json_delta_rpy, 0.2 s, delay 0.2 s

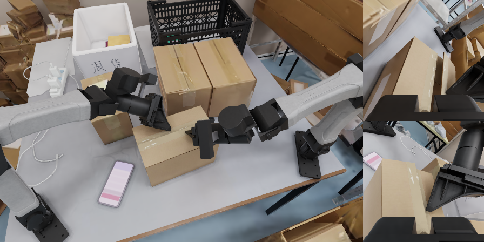R 98 -29 200, 45 79 -42, 77 -10 63, 0. L 135 33 187, -13 -84 -53, -71 -29 63, 0. Camera -248 83 766, 56 -14 -81, -25 -97 0

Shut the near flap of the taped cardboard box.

{"right": {"position": {"x": 0.4, "y": -0.3, "z": -1.0}, "rotation": {"roll": -0.1, "pitch": -0.3, "yaw": -0.3}}}
